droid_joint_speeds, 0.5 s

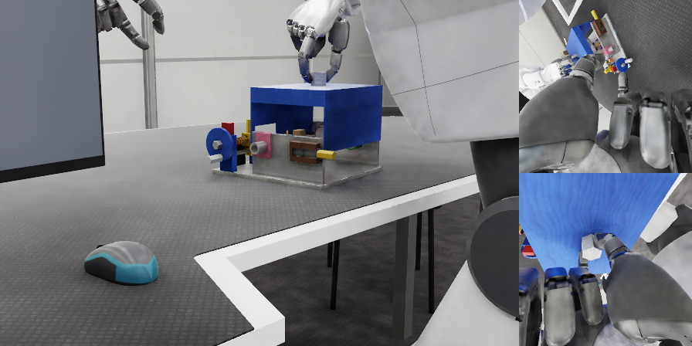R joints 129 -36 -49 109 -97 -3 18, 361 -56 188, 1 0 -100, -42 -91 -1, 25, tips -51 -80 195, -49 -113 196, -28 -79 94, -8 -80 88, 11 -86 81. L joints 156 -41 -97 90 -37 18 29, 412 305 264, -43 -50 -75, 87 0 -49, 33, tips -50 78 191, -49 121 192, -26 85 90, -5 87 85, 13 92 75. Camera -397 926 251, 67 -72 -20, -73 -68 0

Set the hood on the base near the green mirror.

[-0.07, 0.02, -0.02, -0.03, -0.04, -0.04, -0.04, 0.88, 0.000, 0.000, 0.000, 0.000, 0.000, 0.000, 0.000, 0.000, 0.000, 0.000, 0.000, 0.000, 0.000, 0.000, 0.000, 0.00, 0.00, 0.00, 0.00, 0.00, 0.00, 0.00, 0.63, 0.000, 0.000, 0.000, 0.000, 0.000, 0.000, 0.000, 0.000, 0.000, 0.000, 0.000, 0.000, 0.000, 0.000, 0.000]
